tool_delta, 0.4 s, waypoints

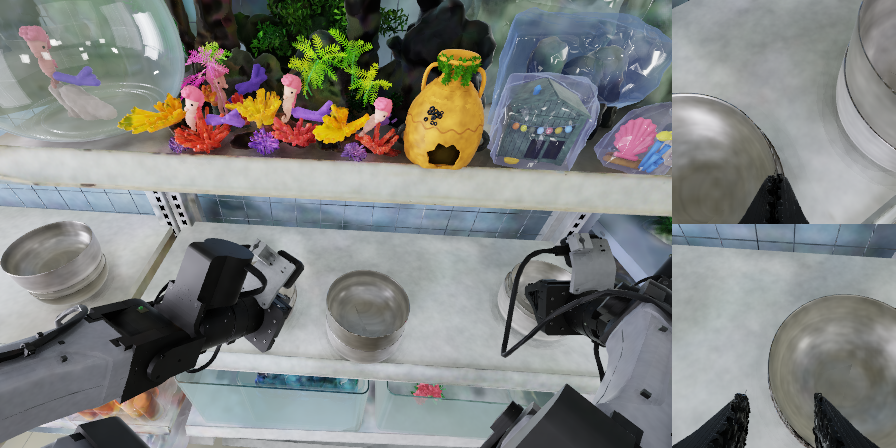R 327 427 311, -1 63 77, 100 -1 2, 34. L -75 469 314, 43 65 62, 79 5 -61, 3. Camera 555, 1 68 73, 100 -2 0

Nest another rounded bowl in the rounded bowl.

R503496499503501500501 L500500500500500500497
